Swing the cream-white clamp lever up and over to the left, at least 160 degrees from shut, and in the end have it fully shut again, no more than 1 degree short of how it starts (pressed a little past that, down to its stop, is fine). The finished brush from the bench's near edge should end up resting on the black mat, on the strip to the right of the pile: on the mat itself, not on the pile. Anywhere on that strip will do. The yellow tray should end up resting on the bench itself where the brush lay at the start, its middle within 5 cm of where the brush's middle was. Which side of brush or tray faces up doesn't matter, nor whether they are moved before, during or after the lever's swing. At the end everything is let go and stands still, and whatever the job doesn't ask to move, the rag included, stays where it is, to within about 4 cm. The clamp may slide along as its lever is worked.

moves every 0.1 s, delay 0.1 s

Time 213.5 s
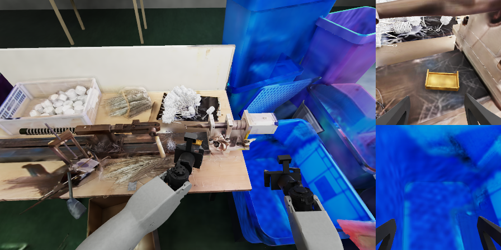C550 R590688342509562578599484501090e578653191 L501667360524544587596499474061e416646231 E500551

L502505505
L502503502
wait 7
L500502500
hold
hold
hold
hold
L504505506
L509508513
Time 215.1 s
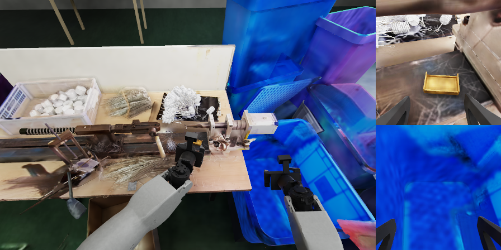C550 R590688342509562578599484501090e578653191 L502669361524543587596500473061e418647233 E500551

L510507517500500500505
L509503517500500499505
L505502515
L502503512
L501503509
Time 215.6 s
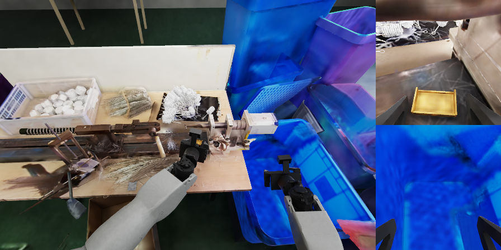C550 R590688342509562578599484501090e578653191 L506671368525543587596499473065e422647238 E500551

L501503507
L501503505
L500504503
L500503501500500501495
L500503500500500501495
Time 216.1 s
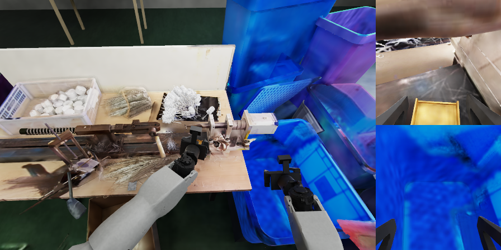C550 R590688342509562578599484501090e578653191 L506671371524543587596499473063e423647240 E500551

L500504500500500500492
L499503500500500500492
L500503500499500500492
L500503500499500500492
L500503500500500500492
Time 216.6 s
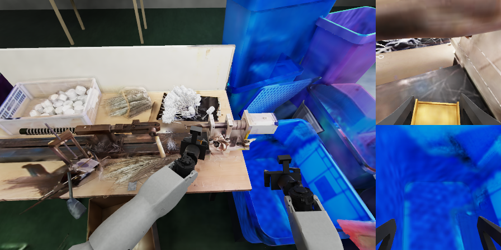C550 R590688342509562578599484501090e578653191 L506671371524543587596499473047e423647240 E500551

L499503500500500500492
L499503499499500500492
L499504499499500500495
L499503500500500500495
L497498493500500500506
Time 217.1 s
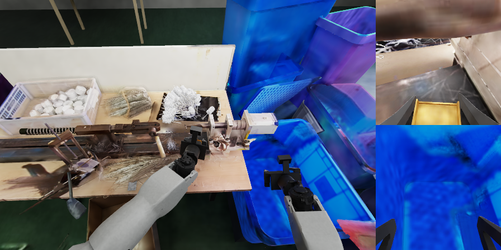C550 R590688342509562578599484501090e578653191 L506671371524543587596499473046e423647239 E500551

L494493485
L493491478
L491496475
L491498478
L494499486
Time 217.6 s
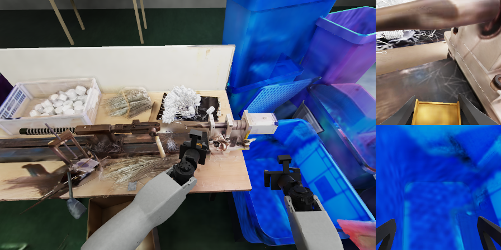C550 R590688342509562578599484501090e578653191 L505667361525543587596499472046e419647234 E500551

L496489490
L496477491
L497481495e500503495
L497493499e502503496
L498504499
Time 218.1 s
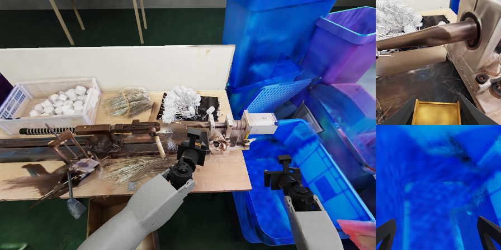C550 R590688342509562578599484501090e578653191 L502658360524541588596499474046e417647231 E500551

L500506497
L501506498
L499504499
L499503500
L499503500
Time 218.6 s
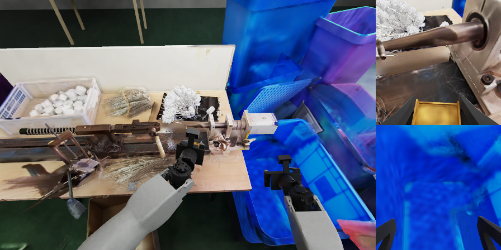C550 R590688342509562578599484501090e578653191 L503659359524542587596499473046e418647229 E500551

L500503499
L500503499
L499503500
L499503500
L499503500
L499503499
L499503499
L500503500
L504504485499498501500
L507505471499496501500
L511506469
L517514471499498499500
L515518475500495499500
L513514482500495499500e523511477
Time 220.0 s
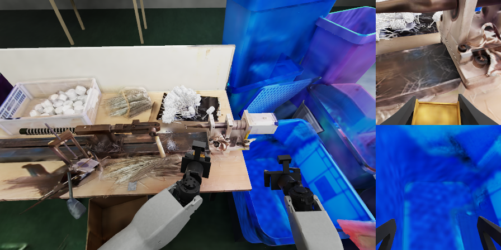C550 R590688342509562578599484501090e578653191 L508663346519543588598500479046e422650222 E500551

L515521491499496499500e529512481
L518531495499496499500
L515527498499496499500
L510524499
L507526500e519506491
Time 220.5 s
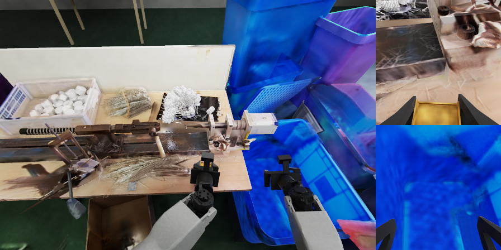C550 R590688342509562578599484501090e578653191 L515674343514544589599499485046e432653216 E500551

L502522501e517505490
L501519498
L503512497
L500507500
L499506500
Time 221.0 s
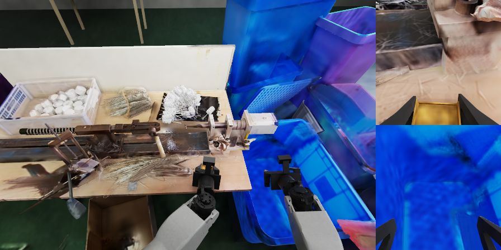C550 R590688342509562578599484501090e578653191 L516681344513544589599499486046e437654214 E500551

L499504500e506503496
L499503500500499501514e505503496
L500503499500499500513
L500503499500499500509
L499503500
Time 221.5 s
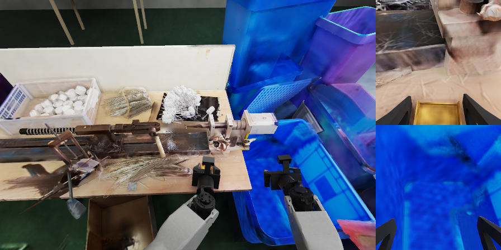C550 R590688342509562578599484501090e578653191 L515681344512543589599499487058e438655213 E500551

L500502500
L500502500
L499493498
L499485496
L500480494
L500479494
L500489496e504502493
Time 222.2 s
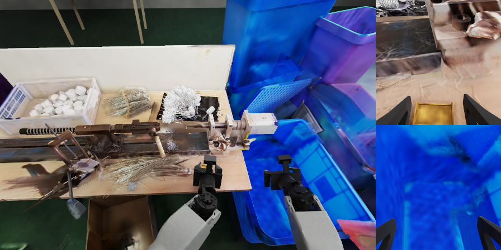C550 R590688342509562578599484501090e578653191 L516674342512543590599499487058e438655212 E500551

L499498498e505502494
L498503499
L501503498
L500503499
L500502499
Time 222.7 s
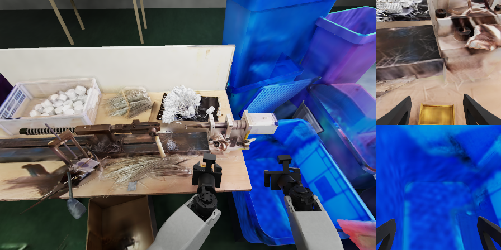C550 R590688342509562578599484501090e578653191 L515673342512543590599499487058e437654211 E500551

L500502500
L500502499
L500502499
L500502499
L500502500
L500502500
L500502500
L500502499
L493496495501503508500
L486489490503505516500
L481484488504506519500
L478483490504505519500e474496499
L479482492505505519496e476496499
L481484490504505518500
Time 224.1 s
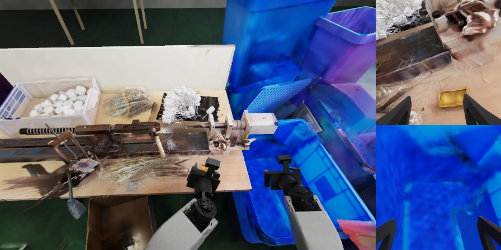C550 R590688342509562578599484501090e578653191 L508665337507541591593530480057e427652211 E500551

L483487489503505518500
L481489491504506519500
L481488495505506520500
L480487497505505520500e471489512
L481489499505505519500e473489512
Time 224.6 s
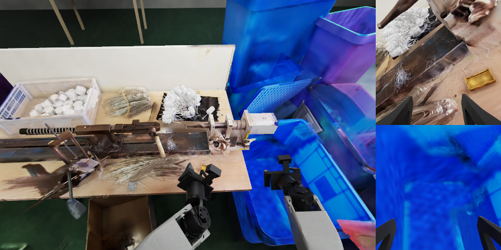C550 R590688342509562578599484501090e578653191 L500660332503537593575561473054e413647215 E500551

L483492497504505518500
L485495497503506519500
L482492501505505520500
L482491503505505519495
L482491500504505519495
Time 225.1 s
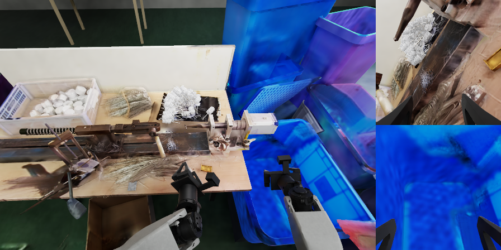C550 R591690342510563577599484501090e578653191 L494656331502530595549583473052e404642217 E500551

R500497500 L484498493502505521500e517506453
R500497500 L485502490502506524500e506501465
R501498500 L482500493503506525500e494495479
R500498500 L481496497504506525500e484489492
R500498501 L482494500505506523500
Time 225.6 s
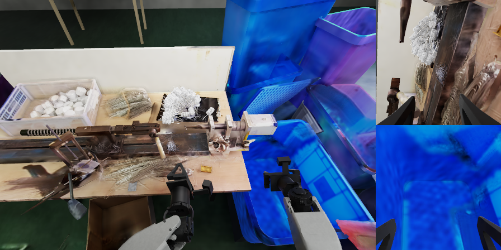C550 R594685342510563577599484501090e582647191 L492653329501526596516595474049e408637207 E500551

R500498500 L483495502504506520500
L484494504504506519500e478484508
L484492504505505519500e483487503
R500498500 L486495501505505518500
R500498500 L488498499503506518500
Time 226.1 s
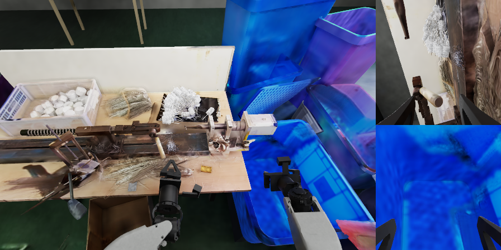C550 R594685342510563577599484501090e582647191 L484650330502518598480596483049e398631210 E500551

R500498500 L485497502503506519500e484486498
R499498500 L483492506505506520500e490490493
R500498500 L490495502503503511500
R500498500 L497505495499504509500
L494502497501504511500e499497487
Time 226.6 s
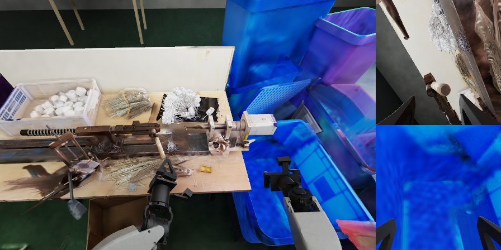C550 R594685342509563577599484501090e582647191 L479650331506516599455589488049e392627209 E500551

L490496501503503513500e501498485
R500498501 L491499499502502511500
R500498501 L498505495500504510500
L493500499501504511500e496494493
L491499501501503509500e498496491
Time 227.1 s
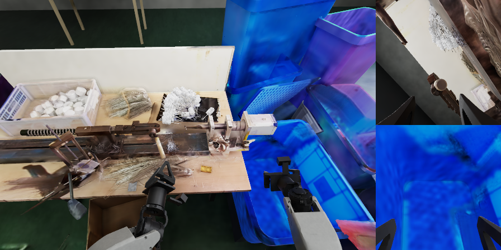C550 R594685342510563577599484501090e582647191 L476649331509512599437577496049e391625206 E500551

L495500499500501504500
L502503496
L501501498
hold
hold
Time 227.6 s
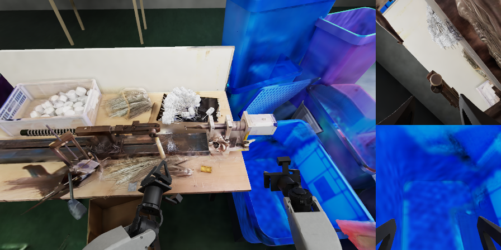C550 R594685342509562578599484501090e582647191 L474649331509512599434575497049e391625205 E500551

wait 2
L501498500
hold
L500498500
L500498500
L500498500
hold
L501498510500500500495
L502498521500500500495
L501498527
L501496527e515511511
L501497520e513509507
L502500514
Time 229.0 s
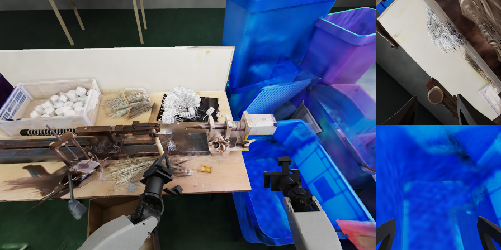C550 R594685342509562578599484501090e582647191 L474649342509512599433575497044e394628209 E500551

L504501508
L501500507
L501498505
L501497503
L501498502500500499495
